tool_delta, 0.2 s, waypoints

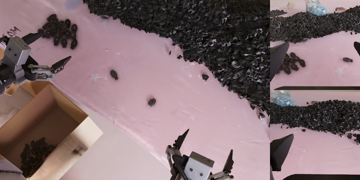R 160 812 297, 44 26 86, 89 1 -46, 98. L -191 821 546, 67 25 70, 72 3 -70, 98. Camera 973, 0 89 46, 100 0 0

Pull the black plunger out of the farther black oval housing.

R498491504505496499460 L497502502494496502460
